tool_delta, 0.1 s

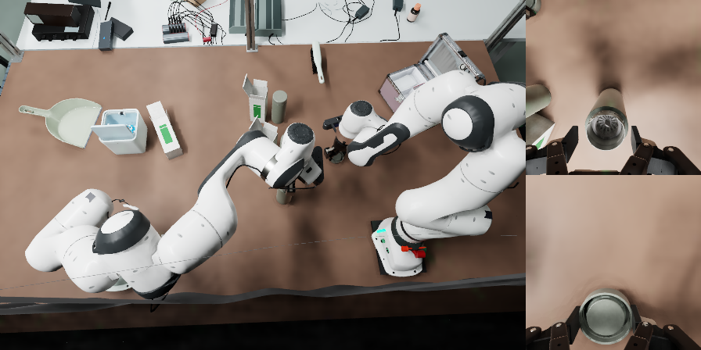R 324 1211 585, 0 100 0, 94 0 34, 61. L 98 1047 401, -1 100 0, -2 0 -100, 66. Camera 1226, 1 93 38, 100 -1 0

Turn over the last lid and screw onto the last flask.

R500500488500500500459 L500500492500500500524
